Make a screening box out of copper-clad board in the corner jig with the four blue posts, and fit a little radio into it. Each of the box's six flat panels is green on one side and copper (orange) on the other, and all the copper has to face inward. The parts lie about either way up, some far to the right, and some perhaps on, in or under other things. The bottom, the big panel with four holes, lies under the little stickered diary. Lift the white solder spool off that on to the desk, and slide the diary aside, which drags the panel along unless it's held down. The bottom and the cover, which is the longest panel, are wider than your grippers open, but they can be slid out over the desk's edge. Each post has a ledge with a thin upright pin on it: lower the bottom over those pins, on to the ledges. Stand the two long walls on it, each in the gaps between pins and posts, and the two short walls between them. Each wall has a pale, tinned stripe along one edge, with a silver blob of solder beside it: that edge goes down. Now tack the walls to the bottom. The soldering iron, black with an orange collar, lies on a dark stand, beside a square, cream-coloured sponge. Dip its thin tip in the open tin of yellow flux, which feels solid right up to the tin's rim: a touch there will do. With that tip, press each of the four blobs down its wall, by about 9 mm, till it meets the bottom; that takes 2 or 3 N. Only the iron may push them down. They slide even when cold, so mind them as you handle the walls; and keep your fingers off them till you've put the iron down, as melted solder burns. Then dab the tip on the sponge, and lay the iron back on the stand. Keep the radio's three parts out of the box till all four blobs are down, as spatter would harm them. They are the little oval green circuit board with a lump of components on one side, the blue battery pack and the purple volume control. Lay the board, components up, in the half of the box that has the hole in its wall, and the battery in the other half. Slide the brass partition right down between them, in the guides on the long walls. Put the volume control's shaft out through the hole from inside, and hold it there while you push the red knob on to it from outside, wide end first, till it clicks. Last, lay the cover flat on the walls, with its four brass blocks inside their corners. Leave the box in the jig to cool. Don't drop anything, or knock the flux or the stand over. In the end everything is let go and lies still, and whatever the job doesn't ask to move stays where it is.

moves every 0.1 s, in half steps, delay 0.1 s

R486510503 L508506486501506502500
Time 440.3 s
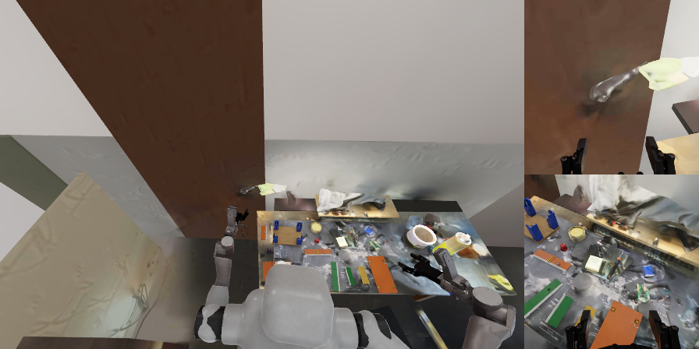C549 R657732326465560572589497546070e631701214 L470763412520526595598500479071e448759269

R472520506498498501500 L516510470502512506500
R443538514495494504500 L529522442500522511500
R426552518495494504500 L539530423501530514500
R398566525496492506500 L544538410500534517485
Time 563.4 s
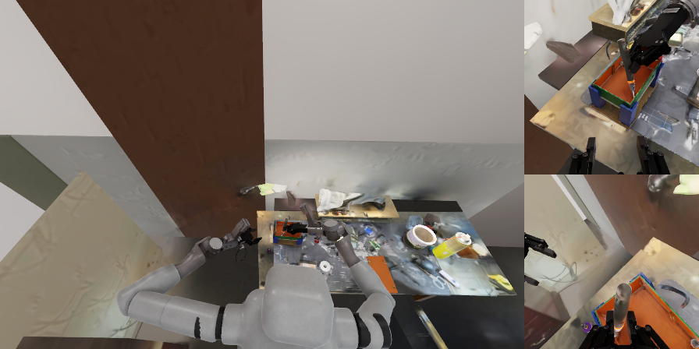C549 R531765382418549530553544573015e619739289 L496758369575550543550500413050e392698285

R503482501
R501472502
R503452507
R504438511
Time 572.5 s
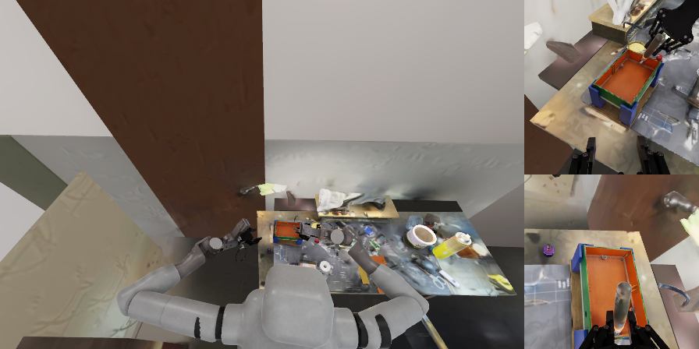C549 R548765377437564544523462590015e638722282 L496758369575550543550500413050e392698285

R499514498
R499514498
R501512497
R500512496
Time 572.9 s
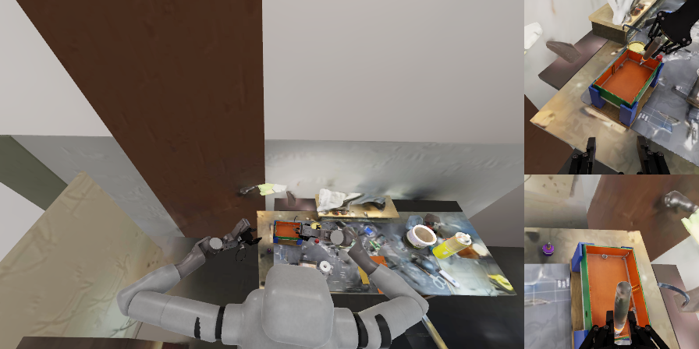C549 R548766377436564544523461589015e637722282 L496758369575550543550500413050e392698285

R500512496
R503510497
R503510497
R503510497
R503510497
R503510497
R503510497
R503510497
R503510497
R503510497
R503510497
R503510497
R503510497
R502500495
R500492496
R499480496
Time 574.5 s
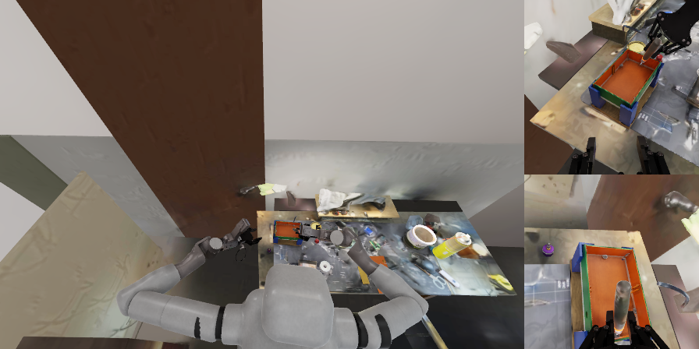C549 R548766377437564543523462590015e637722282 L496758369575550543550500413050e392698285

R497468497
R494450496
R494438496
R507448497499504498490
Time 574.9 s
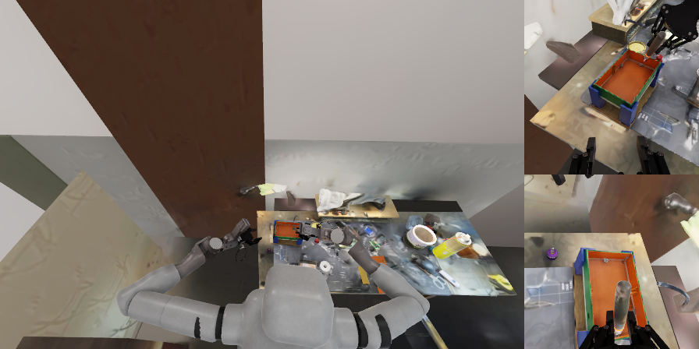C549 R547759375437565543523463590015e638720283 L496758369575550543550500413050e392698285

R523464499496506495490
R554486500488510492490
R578498502483514489490
R614512505478522487490e517478478
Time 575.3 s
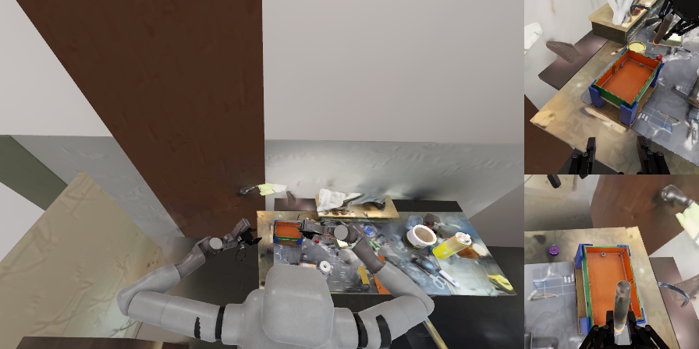C549 R556757374443572540527470591015e641716282 L496758369575550543550500413050e392698285

R633518504475528486490e518478474
R642528507478530487490
R641532505481530490490
R633534504484530493490
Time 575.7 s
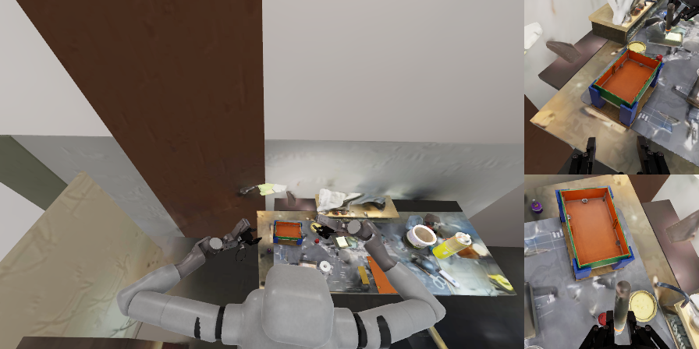C549 R583763375458583537543482589015e644711277 L496758369575550543550500413050e392698285

R620532505487528494490
R600528504492524497490
R587524503495520498490
R560526500497512499490e500506485
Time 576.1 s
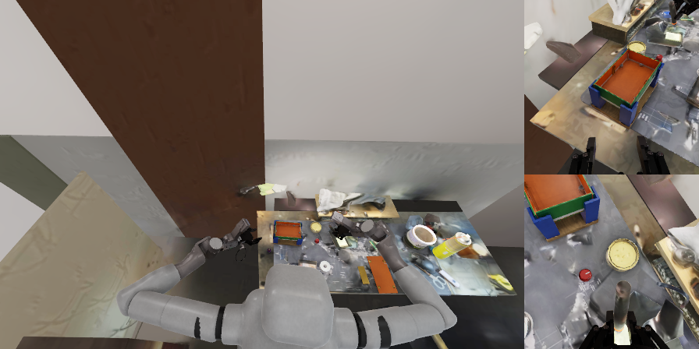C549 R604769375466586538557487581015e646708273 L496758369575550543550500413050e392698285

R540528499499508498490e498512490
R517532495
R511530496
R506522498
